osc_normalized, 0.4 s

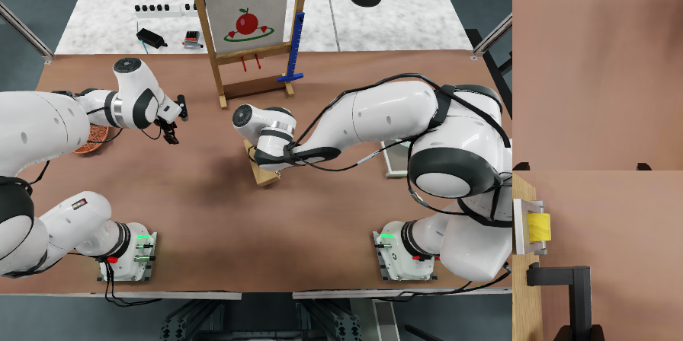R 356 -59 80, 14 -35 -93, 27 -89 38, 14. L 399 354 154, 0 0 -100, -97 -23 0, 71. Camera -58 18 928, 36 1 -93, 0 -100 -1

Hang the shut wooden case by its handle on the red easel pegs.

[-0.004, 0.004, 0.106, -0.298, -0.150, 0.310, 1.00, 0.001, -0.002, -0.001, 0.000, 0.000, 0.000, -0.58]
